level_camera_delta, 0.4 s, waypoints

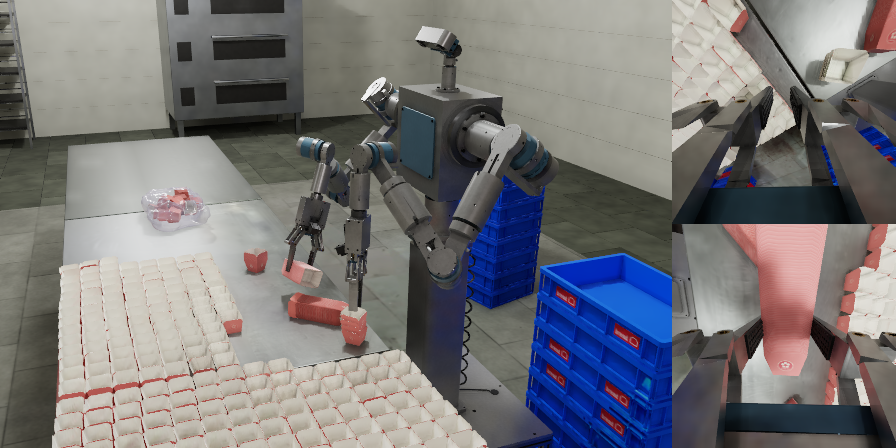R -111 805 1813, -25 93 -29, -87 -34 -36, 55. L 46 737 1464, -3 99 -12, 30 12 95, 23. Camera 906, 0 34 94, 100 0 0

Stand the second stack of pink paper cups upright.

R503502511448545509494 L500500500500502500501
